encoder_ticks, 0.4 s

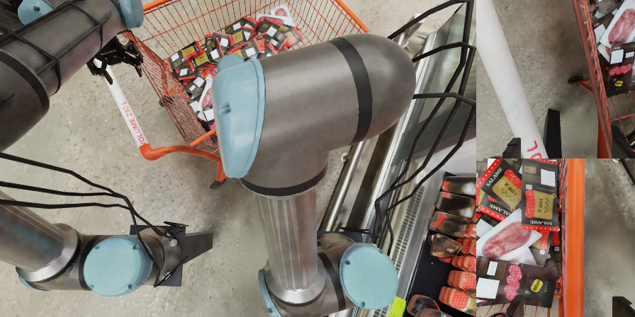R joints 107 -53 115 -153 -91 -109, 478 29 737, 0 -2 -100, -81 -59 1, 87. L joints 91 -68 98 -104 -95 -195, 516 371 926, -29 -9 -95, 29 -96 0, 88. Camera 84 -19 1616, 26 5 -97, 3 -100 -5
3266,1450,3359,308,1008,810,87,3083,1278,3167,865,972,-170,88

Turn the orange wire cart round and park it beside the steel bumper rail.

3436,1440,3352,328,1009,980,87,3193,1368,3016,970,940,-221,87
